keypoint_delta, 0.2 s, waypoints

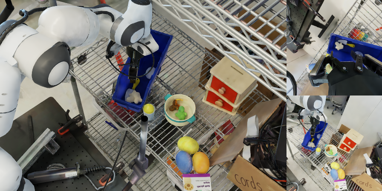R -37 1280 901, -9 98 -19, 11 20 97, 74. Camera 1439, 0 85 53, 100 0 0

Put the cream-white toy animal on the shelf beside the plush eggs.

R509515511498494488508502494
